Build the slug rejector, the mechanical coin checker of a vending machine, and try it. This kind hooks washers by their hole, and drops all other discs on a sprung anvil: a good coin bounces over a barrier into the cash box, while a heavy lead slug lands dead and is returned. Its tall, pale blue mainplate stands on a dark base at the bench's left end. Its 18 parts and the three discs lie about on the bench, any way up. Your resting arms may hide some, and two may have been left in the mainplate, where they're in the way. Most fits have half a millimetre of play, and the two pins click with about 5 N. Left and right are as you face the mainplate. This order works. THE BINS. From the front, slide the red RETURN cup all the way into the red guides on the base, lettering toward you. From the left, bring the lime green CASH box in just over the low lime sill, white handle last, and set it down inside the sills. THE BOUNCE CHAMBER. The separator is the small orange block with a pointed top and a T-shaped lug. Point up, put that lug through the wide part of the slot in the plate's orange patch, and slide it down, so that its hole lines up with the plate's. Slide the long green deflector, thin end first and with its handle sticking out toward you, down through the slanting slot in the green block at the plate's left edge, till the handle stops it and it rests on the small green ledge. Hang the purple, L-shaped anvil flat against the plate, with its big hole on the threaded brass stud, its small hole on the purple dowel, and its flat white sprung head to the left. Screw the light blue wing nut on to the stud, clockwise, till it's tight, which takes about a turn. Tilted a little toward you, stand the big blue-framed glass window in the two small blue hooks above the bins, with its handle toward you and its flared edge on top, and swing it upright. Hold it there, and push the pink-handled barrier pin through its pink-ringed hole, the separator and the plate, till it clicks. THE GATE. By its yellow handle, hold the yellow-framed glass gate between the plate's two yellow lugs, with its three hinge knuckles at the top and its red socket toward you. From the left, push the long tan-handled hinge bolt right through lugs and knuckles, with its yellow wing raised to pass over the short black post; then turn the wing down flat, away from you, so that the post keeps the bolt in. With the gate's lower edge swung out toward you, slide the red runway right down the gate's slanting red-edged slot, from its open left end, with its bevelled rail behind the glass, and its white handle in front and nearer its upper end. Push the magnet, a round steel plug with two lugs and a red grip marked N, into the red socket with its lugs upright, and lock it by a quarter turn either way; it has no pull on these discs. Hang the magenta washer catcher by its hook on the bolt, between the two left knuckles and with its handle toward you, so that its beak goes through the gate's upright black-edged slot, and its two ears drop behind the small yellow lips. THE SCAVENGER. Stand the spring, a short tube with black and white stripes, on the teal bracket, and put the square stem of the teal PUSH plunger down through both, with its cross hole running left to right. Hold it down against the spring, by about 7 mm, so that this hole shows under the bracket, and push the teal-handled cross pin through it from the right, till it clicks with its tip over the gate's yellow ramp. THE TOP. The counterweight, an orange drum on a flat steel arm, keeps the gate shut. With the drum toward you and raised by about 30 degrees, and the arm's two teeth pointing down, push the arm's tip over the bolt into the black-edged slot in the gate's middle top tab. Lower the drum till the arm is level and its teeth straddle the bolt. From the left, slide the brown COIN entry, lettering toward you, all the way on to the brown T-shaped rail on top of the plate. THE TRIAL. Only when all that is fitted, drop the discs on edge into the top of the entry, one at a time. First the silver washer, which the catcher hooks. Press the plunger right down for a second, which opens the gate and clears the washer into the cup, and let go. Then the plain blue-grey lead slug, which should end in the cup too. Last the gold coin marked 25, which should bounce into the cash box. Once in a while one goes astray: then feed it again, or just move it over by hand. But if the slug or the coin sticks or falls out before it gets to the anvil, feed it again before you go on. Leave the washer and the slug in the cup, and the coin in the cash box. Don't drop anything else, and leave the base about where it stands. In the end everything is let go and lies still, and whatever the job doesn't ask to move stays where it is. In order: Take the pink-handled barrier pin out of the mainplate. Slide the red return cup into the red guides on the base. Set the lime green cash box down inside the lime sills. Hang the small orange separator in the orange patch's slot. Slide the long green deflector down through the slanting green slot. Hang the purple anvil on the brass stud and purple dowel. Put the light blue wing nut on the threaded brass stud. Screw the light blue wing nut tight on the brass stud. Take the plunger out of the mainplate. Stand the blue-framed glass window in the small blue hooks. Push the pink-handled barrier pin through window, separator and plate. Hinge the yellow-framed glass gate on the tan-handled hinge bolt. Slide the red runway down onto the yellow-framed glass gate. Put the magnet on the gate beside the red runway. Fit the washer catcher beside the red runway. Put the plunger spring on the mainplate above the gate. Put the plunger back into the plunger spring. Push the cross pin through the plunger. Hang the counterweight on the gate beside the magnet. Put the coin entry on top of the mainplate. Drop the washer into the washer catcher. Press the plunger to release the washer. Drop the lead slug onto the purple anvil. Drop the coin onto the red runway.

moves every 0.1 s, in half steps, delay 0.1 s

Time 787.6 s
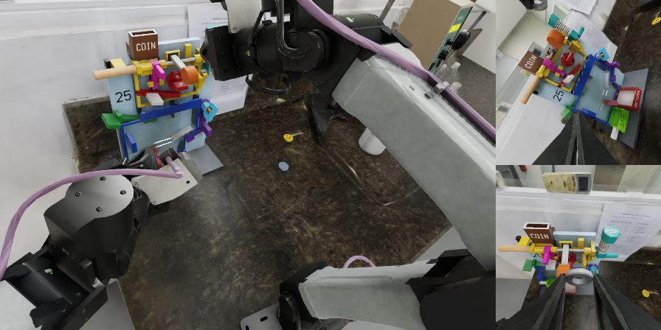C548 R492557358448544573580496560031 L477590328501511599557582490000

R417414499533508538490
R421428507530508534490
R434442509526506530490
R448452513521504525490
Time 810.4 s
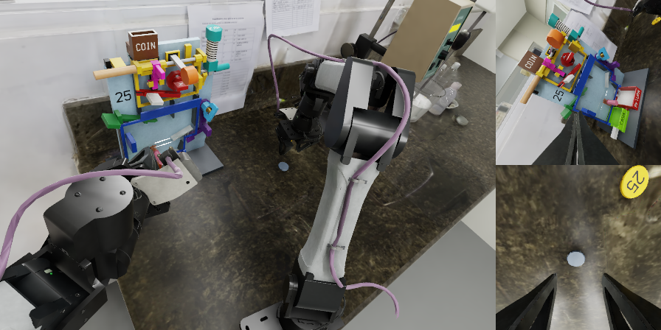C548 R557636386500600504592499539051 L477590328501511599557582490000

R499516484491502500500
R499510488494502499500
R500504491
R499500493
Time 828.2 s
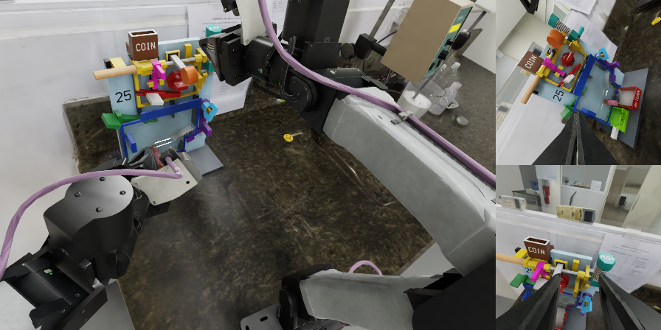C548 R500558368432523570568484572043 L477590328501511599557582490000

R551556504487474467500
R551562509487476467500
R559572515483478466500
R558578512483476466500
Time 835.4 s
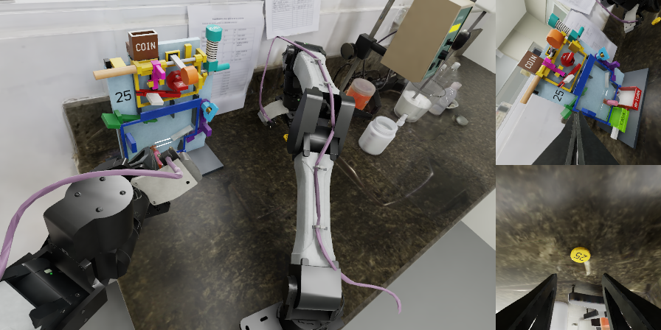C548 R561638415524597509463500593051 L477590328501511599557582490000

hold
R500504500
R498506499
hold
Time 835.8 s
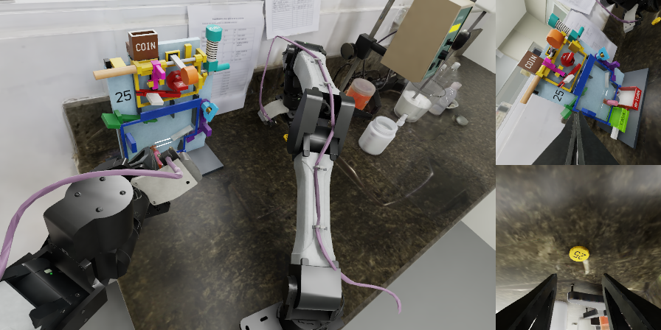C548 R561638415524597510463500593051 L477590328501511599557582490000

hold
hold
hold
R505516509504504500500
R508530515506504501500
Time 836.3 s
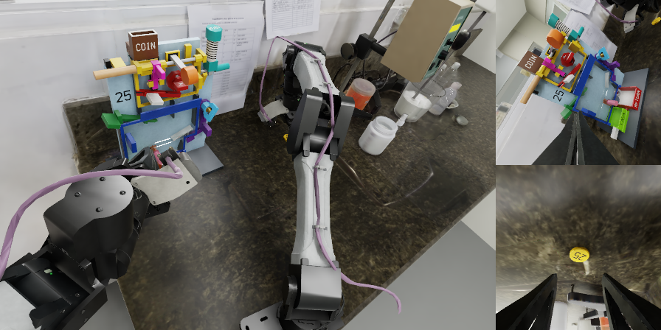C548 R561639415524597510463500593051 L477590328501511599557582490000

R509534518506506501500
R508524521509504500500
R509518519509504500500
R510522511506504501500
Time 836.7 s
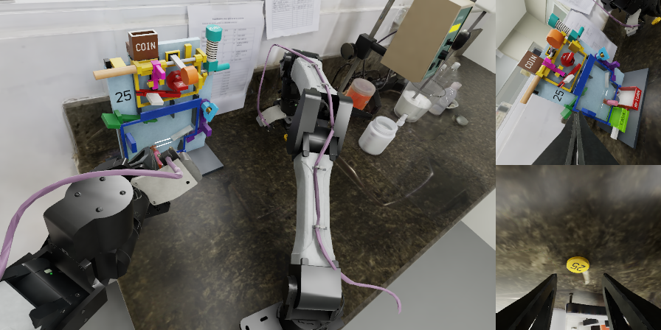C548 R561644416524596510463499593051 L477590328501511599557582490000

R512522508
R512512508
R509504509504504500500
R509508504
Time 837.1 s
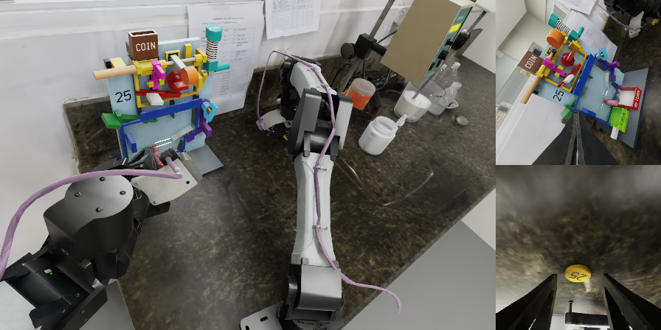C548 R562648417524597510463500593051 L477590328501511599557582490000

R509512500500502500500
R507512499
R507508499
R507506499
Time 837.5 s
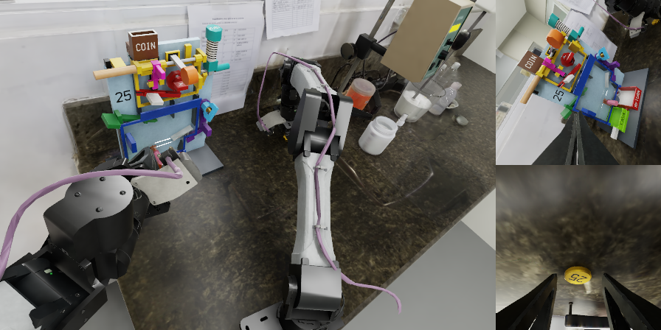C548 R562649416524597509463500593051 L477590328501511599557582490000

R506504501
R507498503
R507498503
R505498503
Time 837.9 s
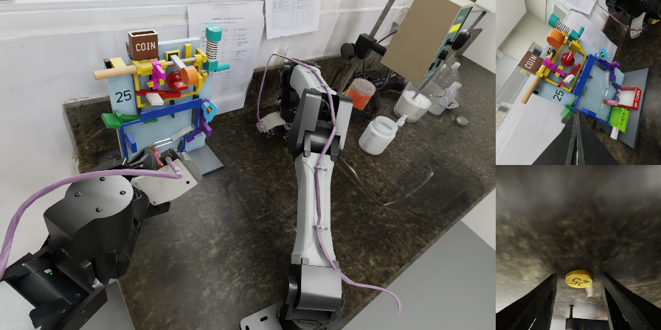C548 R563650416524597509464500593051 L477590328501511599557582490000

R504496502
R504496502
R502498501
R500498500500500500500
R500498500500500500460
R500498500500500500460
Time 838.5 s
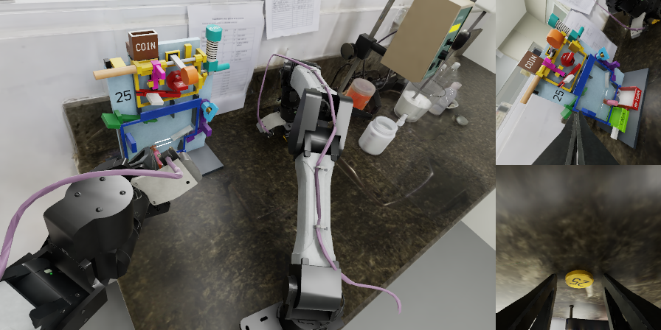C548 R563650416524597509464500593031 L477590328501511599557582490000

R498498499500500500469
R497498501500500500470
R497498501500498500470
R497498501500498500470
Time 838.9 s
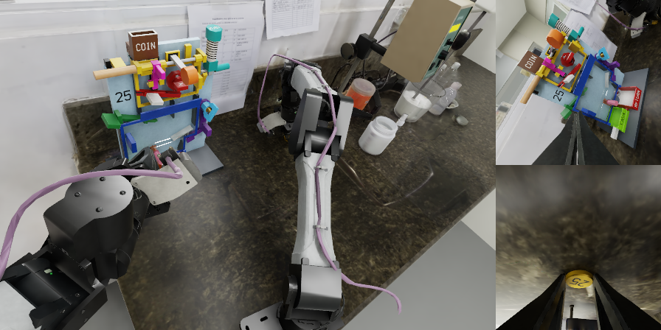C548 R563650416524597509464500593031 L477590328501511599557582490000

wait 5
R498488495497500501490
R498478490496500500490
R496464489496502503490
R495462491497504505490
R493454481500508513490
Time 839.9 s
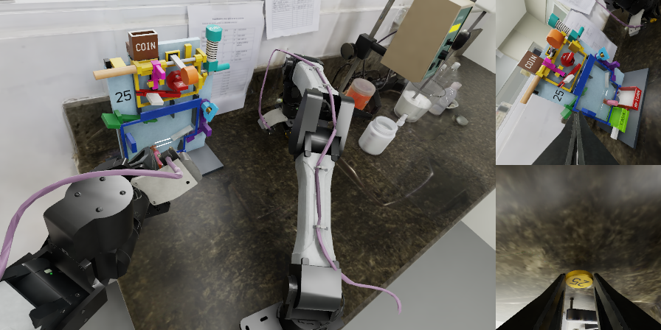C548 R563644417524597510464499593031 L477590328501511599557582490000

R490448473501514521490
R489426453503522530490
R490382456513528537490
R484350453518534542490
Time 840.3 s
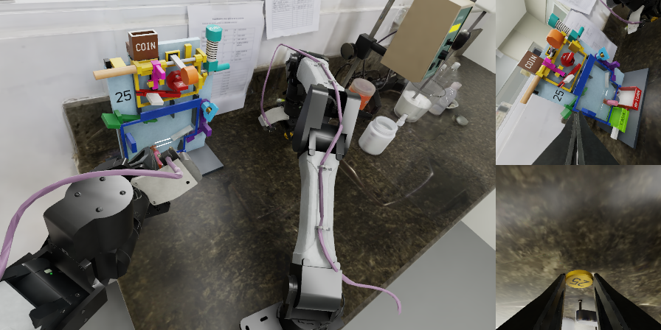C548 R561640409513599504471499596031 L477590328501511599557582490000

R478340457522536543490
R466358446517536543490
R457376436512534545490
R451384435509534546490
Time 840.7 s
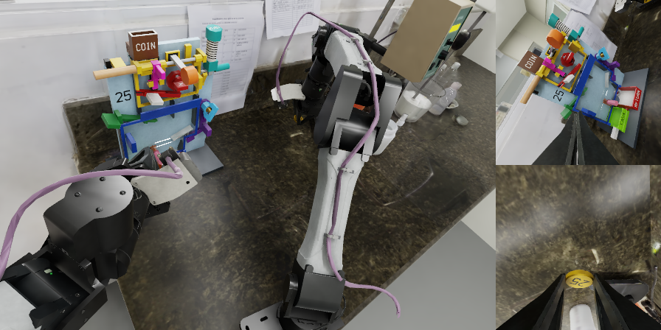C548 R558615401493599515491484598031 L477590328501511599557582490000

R448382440511536547490
R443380442513538548490
R439382443513538548490
R431384445515538549490
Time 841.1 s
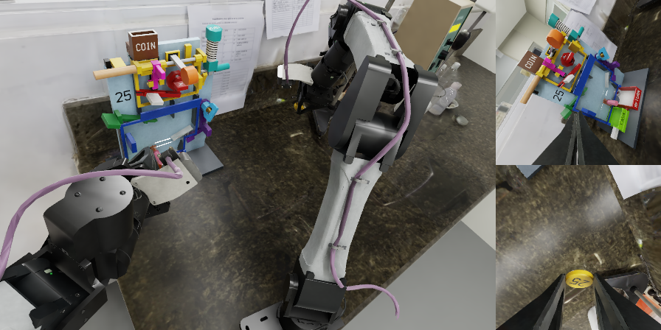C548 R552600394479595522509479597031 L477590328501511599557582490000

R425386447515538549490
R418390453515538549490
R412390457516538550490
R401392460516538550490
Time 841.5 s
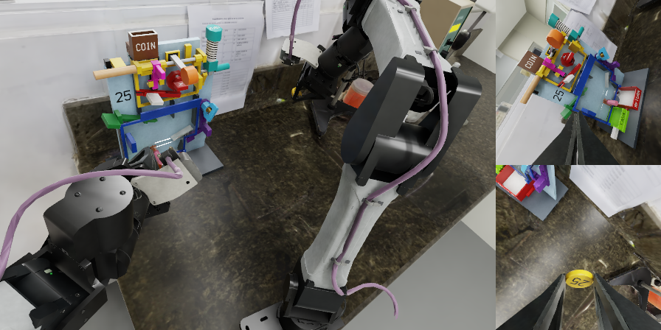C548 R543585384466588533531478592031 L477590328501511599557582490000

R396394462518538551490
R394394466519538549490
R392396467521540550490
R390396471521542550490
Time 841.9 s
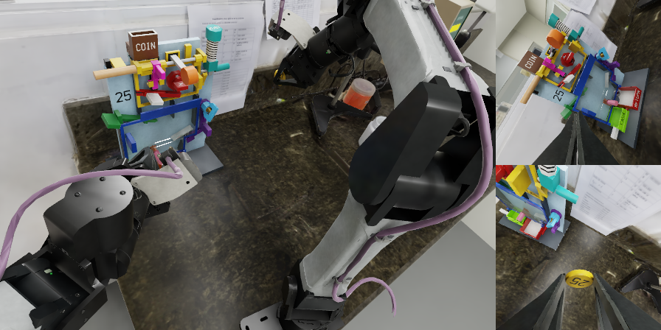C548 R527572376456578544550480584031 L477590328501511599557582490000

R392400471521542550490
R407408483521542545490
R420418491521540541490
R435426498520538538490
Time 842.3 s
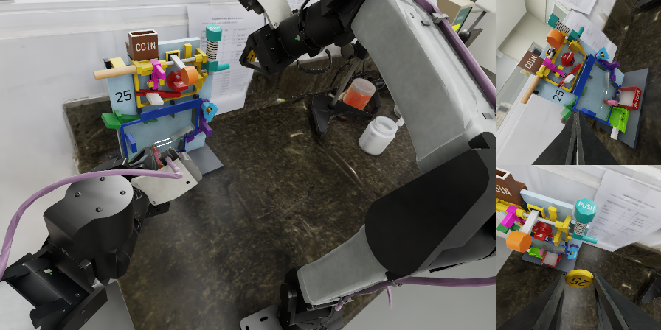C548 R509562368449566555564486575031 L477590328501511599557582490000

R435428498519536535490
R434428495520534533490
R433424493521532534490
R434428491521530534490
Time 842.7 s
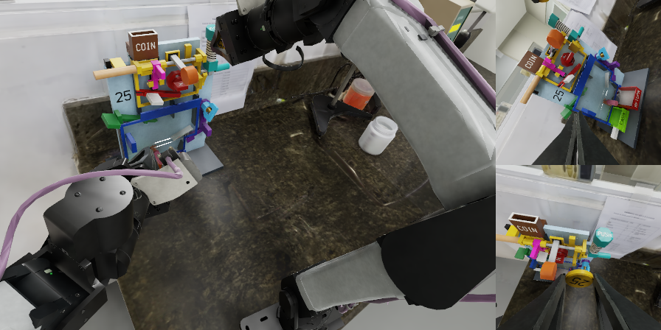C548 R496557364449559562573492568031 L477590328501511599557582490000

R436430490521528534490
R440430492520526533490
R441434494519522531490
R443440500518518528490
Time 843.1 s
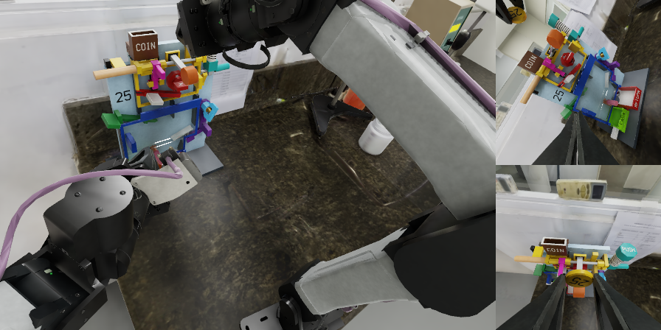C548 R485553359448552568578496563031 L477590328501511599557582490000

R447446504517514526490
R453454516516512523490
R461456522515510520490
R467456522515506520490
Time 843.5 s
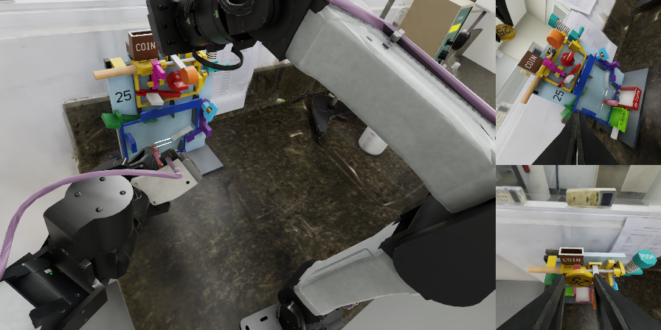C548 R477554358448549570579497561031 L477590328501511599557582490000

R471456520513504519490
R478452514513504519490
R478456514514504518490
R480458515513502515490
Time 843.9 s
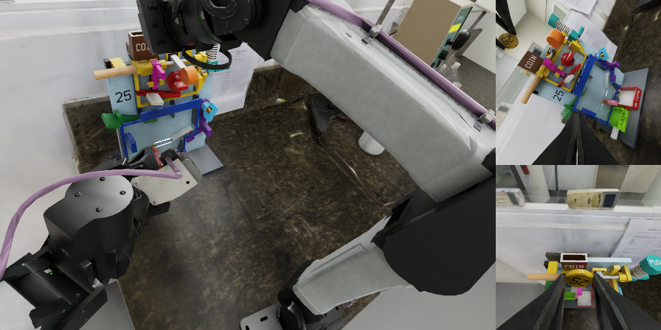C548 R475554360448549570580498560031 L477590328501511599557582490000

R479462517513502515490
R479466517511502514490
R480464515511502514490
R485460513511502514490
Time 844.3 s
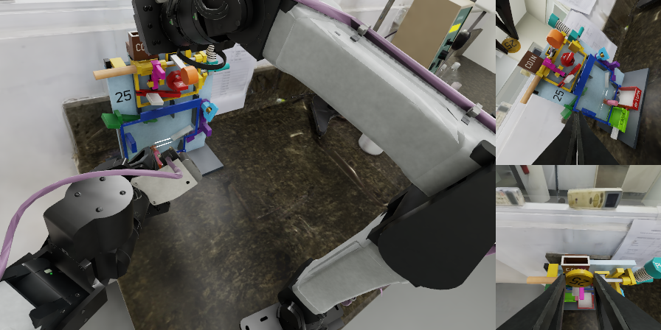C548 R473556361448549570580497560031 L477590328501511599557582490000

R486456511513502515490
R489452508513502515490
R489452508513502515490
R489452508513502515490
R489452508513502515490
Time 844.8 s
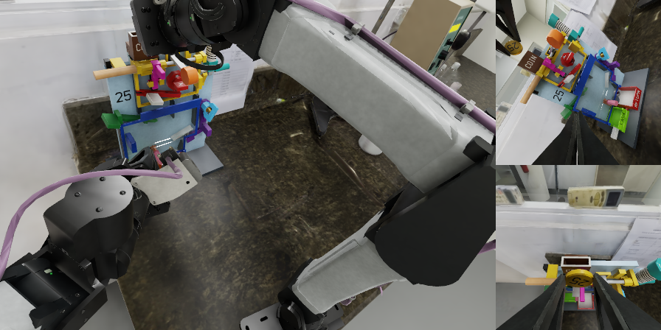C548 R473556361448549570580498560031 L477590328501511599557582490000

R490458507511502514490
R493470506508502511490
R496484503504502506490
R499490502
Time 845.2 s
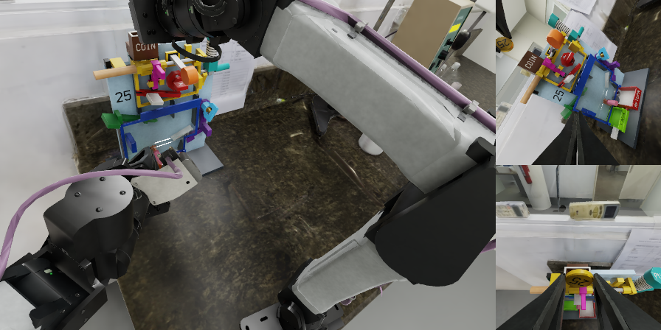C548 R471551362446542573580499560031 L477590328501511599557582490000

R500496500
hold
R501506498
R501506498
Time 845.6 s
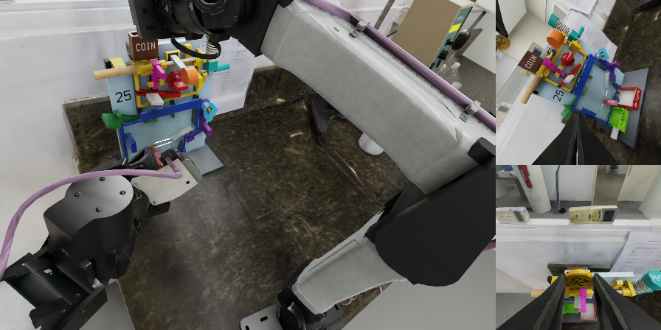C548 R471550362446542573580500559031 L477590328501511599557582490000

R501506498
R501506498
R501506498
R501506498
R503506499
R503506499
R503506499
R502506501
R502504501
R501506498
R500504500
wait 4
R496498503505500504490
R496494505508500506490
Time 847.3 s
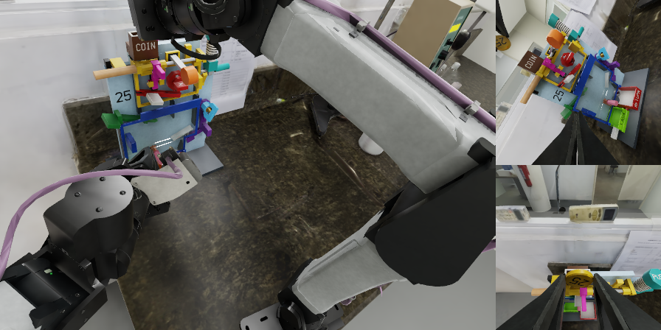C548 R471551362446542573580499559031 L477590328501511599557582490000

R496492505509498509490
R496478503513498510490
R496470503516498514490
R499466502516498514490
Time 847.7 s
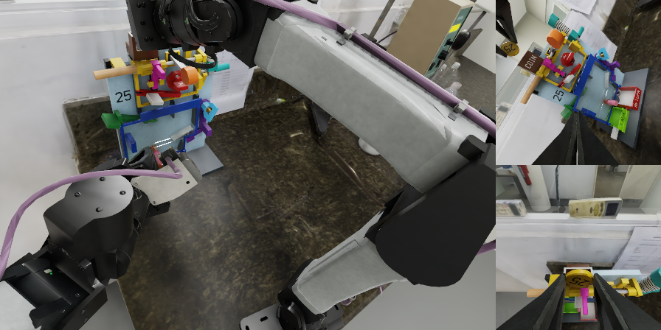C548 R470555363446542573580500559031 L477590328501511599557582490000

R499466502516498514490
R499466502516498514490
R500468500516498512490
R500468500516498512490
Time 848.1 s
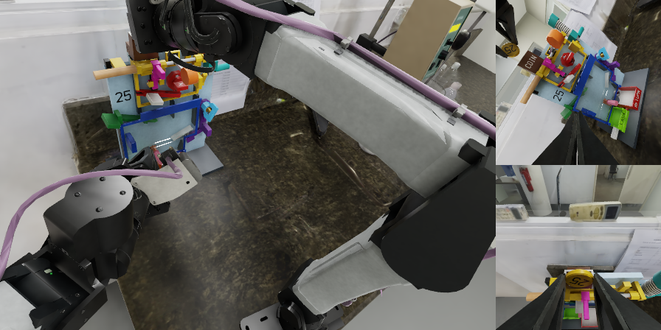C548 R470555364445537574580500560031 L477590328501511599557582490000

R500466500516498512490
R499466502516498512490
R499466502516498512490
R500468500516498512490
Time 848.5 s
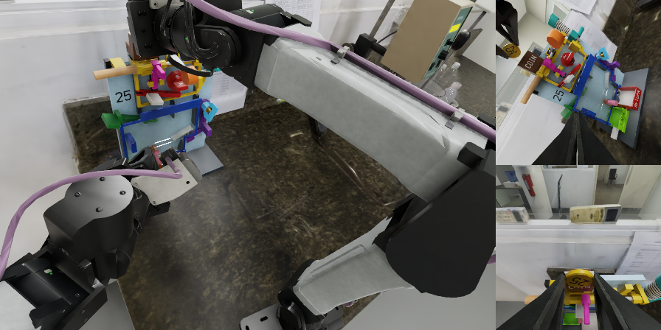C548 R469555364443533575580500560031 L477590328501511599557582490000

R500468500516498512490
R500468500516498514490
R500466500516498514490
R500466500516498512490
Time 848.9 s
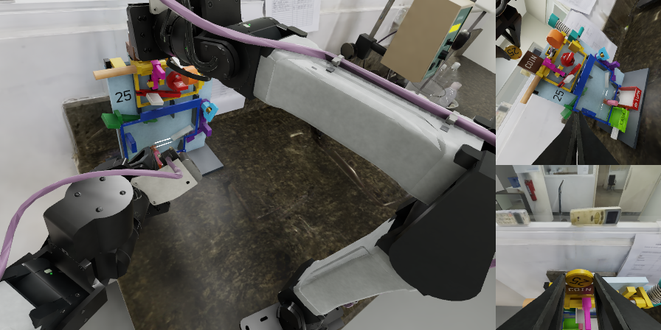C548 R469556364442529576580501560031 L477590328501511599557582490000

R500466500516498512490
R500468500516498512490
R497474505513498510490
R494478508511498510490
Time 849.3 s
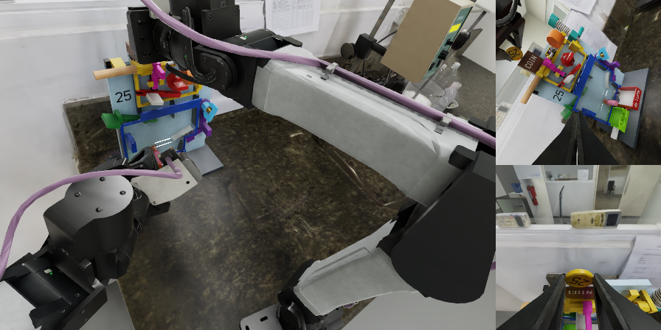C548 R468556365442525577580501560031 L477590328501511599557582490000

R493480510510498507490
R494492508506498505490
R495502506
R496510505
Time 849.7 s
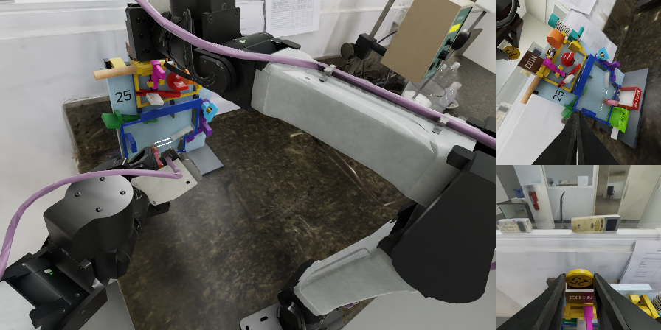C548 R468555365441522578580501560031 L477590328501511599557582490000

R496512505503498499490
R497506505
R497502505
R497502505
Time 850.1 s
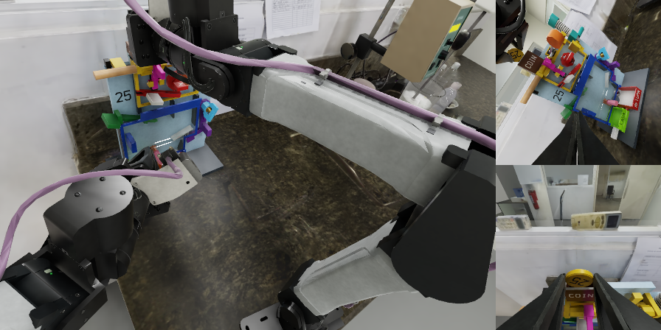C548 R468557365441523578580501560031 L477590328501511599557582490000

R497500505
R497500505
R497500505
R497500505
R498500504
hold
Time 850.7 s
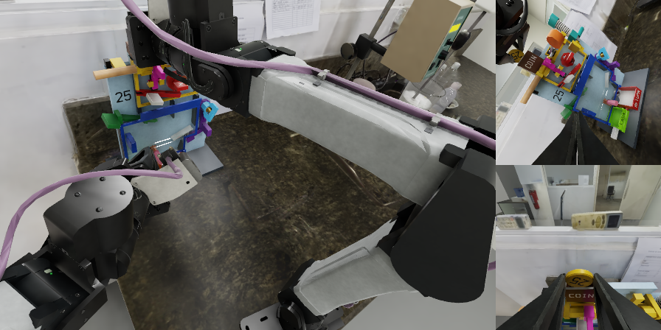C548 R467557366441522577579501561031 L477590328501511599557582490000

R499496502
R499496502
hold
hold
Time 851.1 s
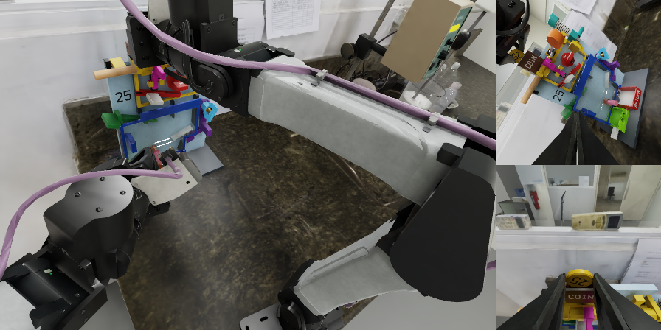C548 R467557366440522577579500561031 L477590328501511599557582490000

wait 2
R500498500500500500514
R500498500500500500512
R500498500500500500511
hold
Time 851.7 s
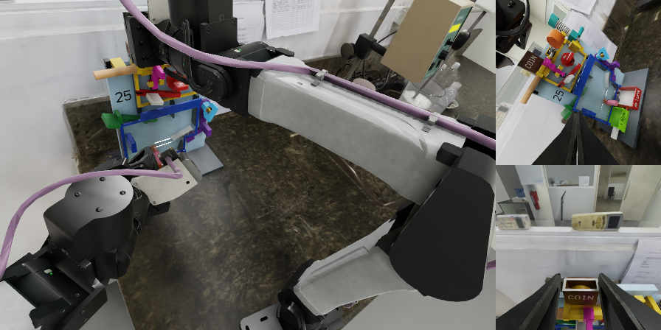C548 R467557366440522577579500561042 L477590328501511599557582490000

hold
hold
R512490488498502499500
R522482477497502496500
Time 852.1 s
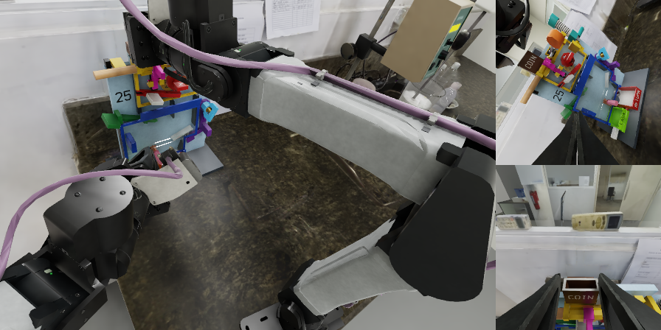C548 R467557366440522577579500561042 L477590328501511599557582490000

R530474463
R536460455
R532458464
R528468464
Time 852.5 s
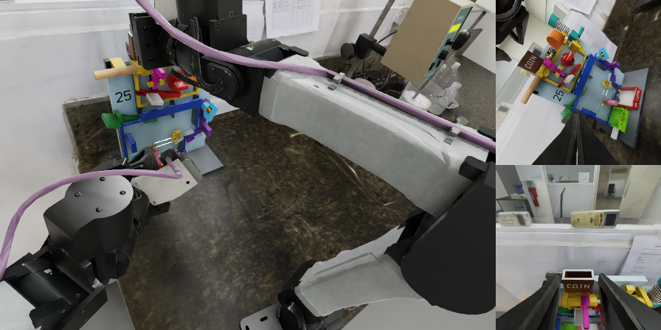C548 R472554362441523577579500561042 L477590328501511599557582490000

R523480465
R521486464
R522488466
R520492472499502502500
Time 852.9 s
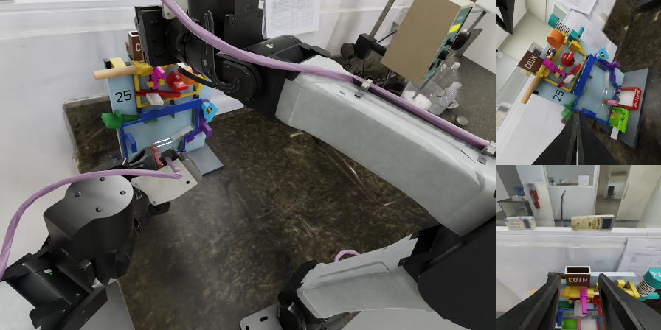C548 R474551359441522577579500561042 L477590328501511599557582490000

R516498475
R515502474
R515502474498500499500
R516500475
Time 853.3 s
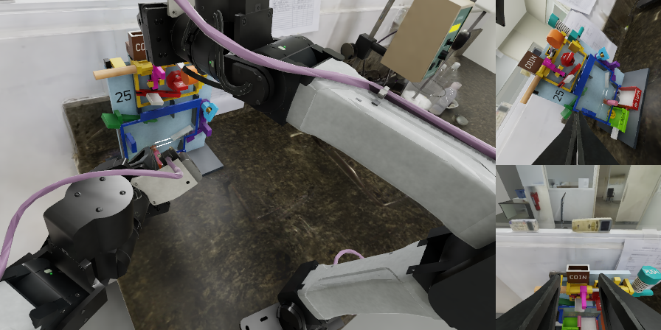C548 R475549356440521577579500561042 L477590328501511599557582490000

R515502478
R508504482
R505508485
R506510487
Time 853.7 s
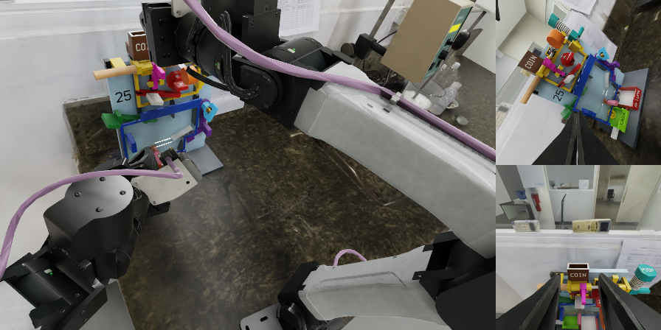C548 R476548355440521577579500561042 L477590328501511599557582490000

R505510489
R506508487
R505506489
R505502494
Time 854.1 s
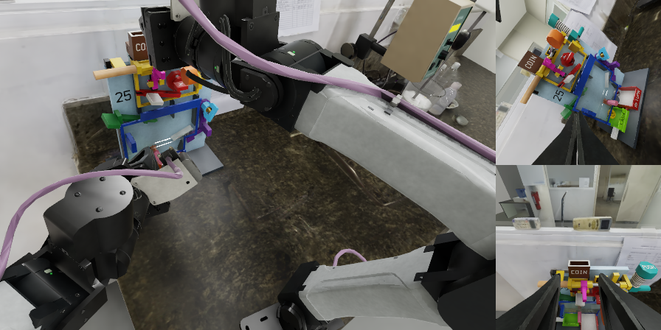C548 R477550354440522577579499561042 L477590328501511599557582490000

hold
hold
hold
hold
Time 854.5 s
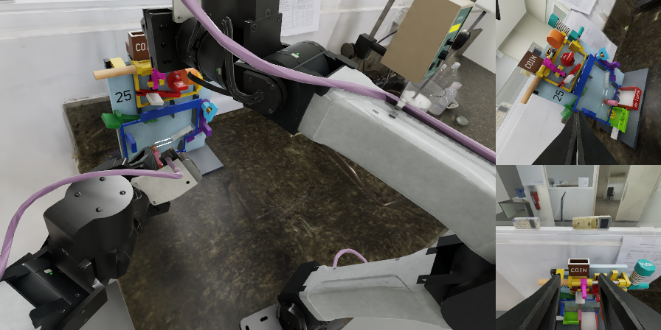C548 R477550354441522577579500561042 L477590328501511599557582490000

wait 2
R499500502502500501540 L500500500500500500540
R499500502502500501540 L500500500500500500540
R500498500501500503528 L500500500500500500540
R500492500501500503508 L500500500500500500540
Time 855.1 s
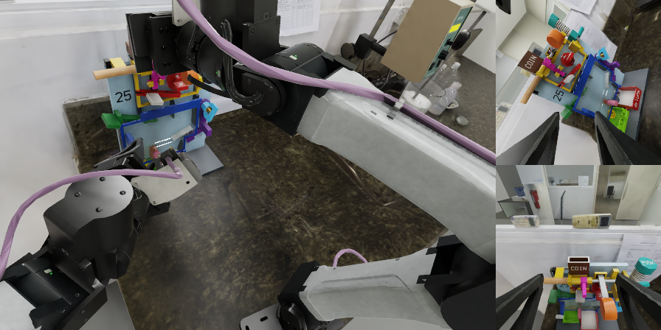C548 R477551354441523577579500561085 L477590328501511599557582490048

R500490500 L500500500500500500540
R500490500 L500500500500500500523
R500490500 L502500501500500500507
R500490500
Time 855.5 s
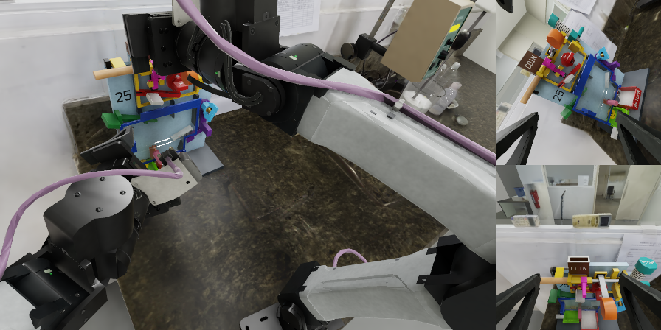C548 R477551354441523577579500561089 L477590328501511599557582490089

R500492500
R500492500
R500492500
R500494500
R500494500
R500494500
R500494500
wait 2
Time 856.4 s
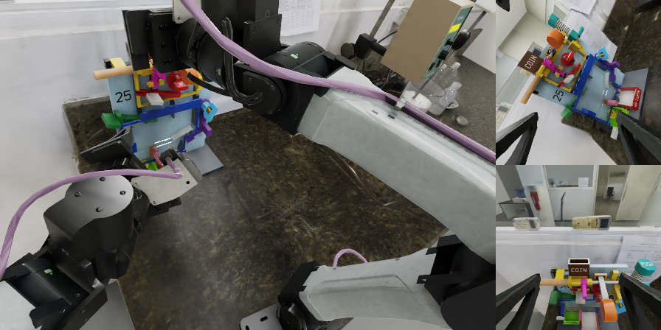C548 R477549354441522578579500561089 L477590328501511599557582490089

hold
hold
hold
hold
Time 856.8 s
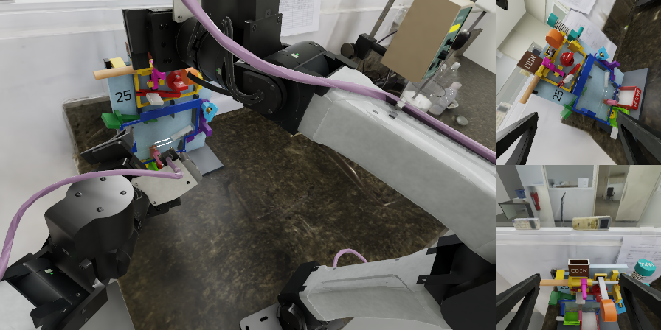C548 R477549354441522578579500561089 L477590328501512599557582490089

hold
hold
hold
hold
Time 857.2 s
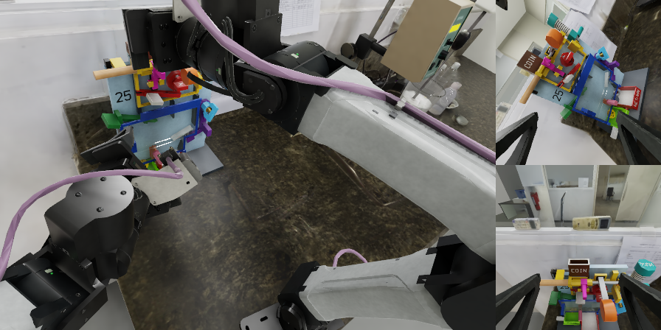C548 R477549354441522578579500561089 L477590328501512599557582490089

hold
hold
hold
hold
